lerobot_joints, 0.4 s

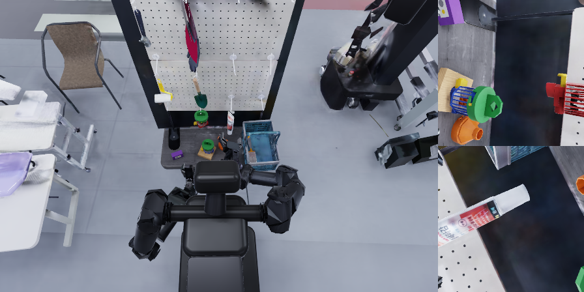R joints -42 -30 94 -89 116 48 61, 525 -77 263, 100 0 -9, 5 90 44, 107. L joints 24 20 -24 -113 18 7 28, 387 139 154, 94 -3 -35, -1 -100 6, 107. Camera -184 -17 1480, 46 1 -89, 0 -100 0
{"right_j1.pos": -42.4, "right_j2.pos": -29.6, "right_j3.pos": 93.8, "right_j4.pos": -89.5, "right_j5.pos": 115.9, "right_j6.pos": 48.2, "right_j7.pos": 60.6, "right_grip.pos": 100, "left_j1.pos": 23.6, "left_j2.pos": 19.8, "left_j3.pos": -24.5, "left_j4.pos": -113.1, "left_j5.pos": 17.8, "left_j6.pos": 6.9, "left_j7.pos": 27.6, "left_grip.pos": 100}

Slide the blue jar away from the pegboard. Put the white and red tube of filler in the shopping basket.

{"right_j1.pos": -43.2, "right_j2.pos": -27.5, "right_j3.pos": 96.3, "right_j4.pos": -84.0, "right_j5.pos": 121.6, "right_j6.pos": 43.2, "right_j7.pos": 64.7, "right_grip.pos": 100, "left_j1.pos": 15.6, "left_j2.pos": 19.5, "left_j3.pos": -28.9, "left_j4.pos": -105.3, "left_j5.pos": 18.3, "left_j6.pos": 6.3, "left_j7.pos": 26.7, "left_grip.pos": 100}
